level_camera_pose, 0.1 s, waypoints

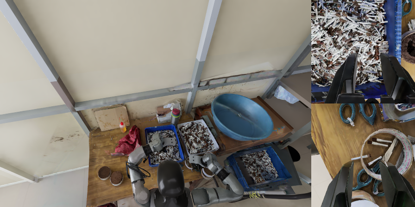R 260 1006 349, -39 92 9, 16 -3 99, 29. L 65 930 428, 34 94 2, 6 0 -100, 28. Camera 1079, 0 74 68, 100 0 0
R565752337461592509516497599029 L516733357534594502506500400028

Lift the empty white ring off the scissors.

R566755336466594503511501599028 L516732357533594502506500400028
